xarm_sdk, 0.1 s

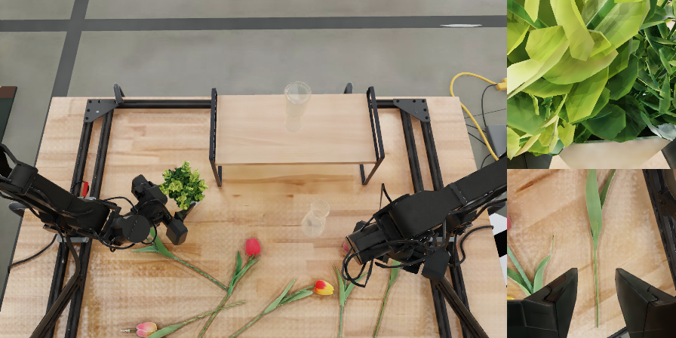R -118 -295 125, -17 -20 -97, -44 -86 26, 27. L 58 183 70, 61 -70 -37, -75 -66 0, 63. Camera -300 10 1014, 42 0 -91, 0 -100 0
right.set_servo_cartesian([-118.3, -295.2, 124.7, 165.2, 3.4, -28.2])
right.set_gripper_position(281)
left.set_servo_cartesian([57.7, 183.0, 69.9, 179.7, -68.5, -48.6])
left.set_gripper_position(659)

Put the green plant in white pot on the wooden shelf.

right.set_servo_cartesian([-134.0, -299.3, 83.0, 164.9, 11.2, -27.6])
right.set_gripper_position(275)
left.set_servo_cartesian([57.8, 183.1, 120.6, 180.5, -68.5, -49.2])
left.set_gripper_position(239)
